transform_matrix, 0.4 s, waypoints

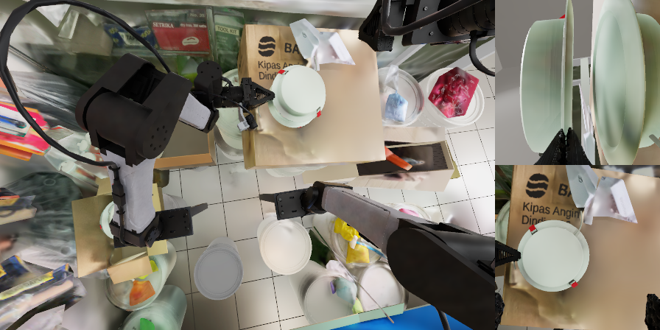R 267 -280 342, 54 -4 -84, -1 -100 4, 94. L 322 -152 75, -3 -100 -6, 15 6 -99, 3. Camera 57 -4 568, 14 -10 -98, -15 -99 8
right matrix: 0.842 -0.013 0.539 0.267 0.011 -0.999 -0.042 -0.280 0.539 0.042 -0.841 0.342; gripper: 0.094
left matrix: -0.988 0.149 -0.033 0.322 0.042 0.057 -0.998 -0.152 -0.146 -0.987 -0.062 0.075; gripper: 0.003

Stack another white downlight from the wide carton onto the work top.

right matrix: 0.841 -0.013 0.540 0.267 0.011 -0.999 -0.042 -0.281 0.540 0.042 -0.840 0.342
left matrix: -0.994 0.108 -0.027 0.321 0.036 0.085 -0.996 -0.151 -0.105 -0.991 -0.088 0.051; gripper: 0.000
